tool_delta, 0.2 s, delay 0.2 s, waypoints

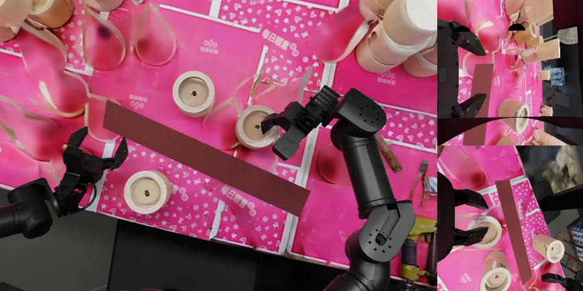R 156 1186 73, -24 95 -22, -77 -4 64, 57. L -328 1253 97, 21 63 75, 96 0 -28, 108. Camera 1352, 0 100 4, 100 0 0

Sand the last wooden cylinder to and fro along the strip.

R487499442500498500551 L500500500500500500500
